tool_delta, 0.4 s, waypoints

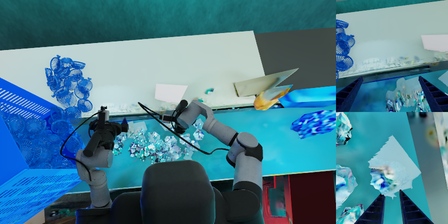R 34 1198 356, -26 96 8, 17 -4 99, 27. L -271 994 339, 5 59 80, 100 2 -7, 103. Camera 1220, -1 94 35, 100 1 0

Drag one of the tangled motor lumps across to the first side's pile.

R662496539489529496499
